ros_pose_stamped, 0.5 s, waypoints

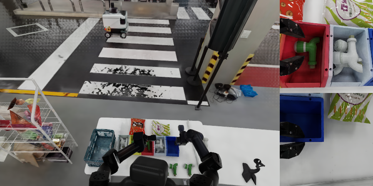R 496 -324 67, 18 0 -98, -2 -100 0, 10. L 505 -8 56, 23 -20 -95, -97 -5 -22, 53. Camera -100 46 1386, 70 1 -72, 3 -100 1
right_pose: {position: {x: 0.4964, y: -0.3245, z: 0.0669}, orientation: {x: 0.996, y: -0.009, z: 0.089, w: 0.001}}
right_gripper: {position: 0.0102}
left_pose: {position: {x: 0.5050, y: -0.0084, z: 0.0565}, orientation: {x: -0.708, y: 0.690, z: -0.152, w: 0.009}}
left_gripper: {position: 0.0527}

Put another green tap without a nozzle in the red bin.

right_pose: {position: {x: 0.4964, y: -0.3245, z: 0.0669}, orientation: {x: 0.996, y: -0.009, z: 0.088, w: 0.001}}
right_gripper: {position: 0.0000}
left_pose: {position: {x: 0.4646, y: -0.0301, z: 0.1714}, orientation: {x: -0.716, y: 0.683, z: -0.141, w: 0.009}}
left_gripper: {position: 0.0743}
